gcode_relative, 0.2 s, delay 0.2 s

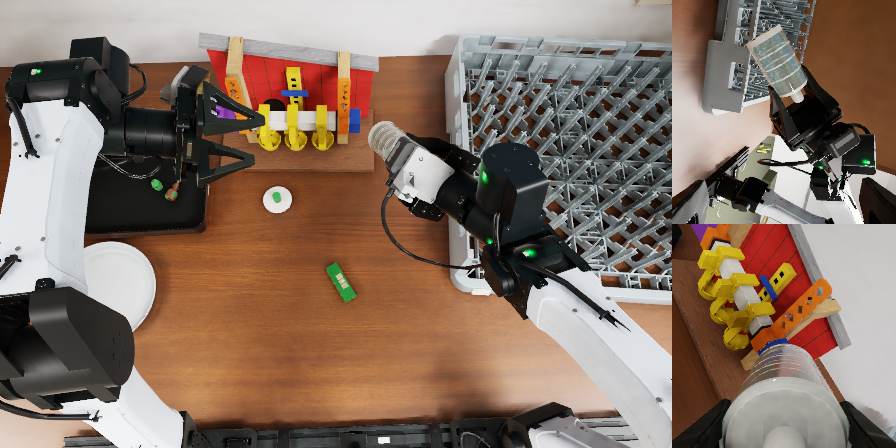R 391 -82 230, 77 53 -35, 62 -52 58, 50. L 382 125 295, 9 -94 -34, 19 -32 93, 72. Camera 70 27 792, 36 -1 -93, -4 -100 0

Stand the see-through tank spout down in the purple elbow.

T1 G91 G1 X-10.1 Y25.1 Z8.6 A1.3 B-7.8 C2.3 S36.5
T2 G91 G1 X0.0 Y0.0 Z0.0 A0.0 B0.0 C0.0 S73.2
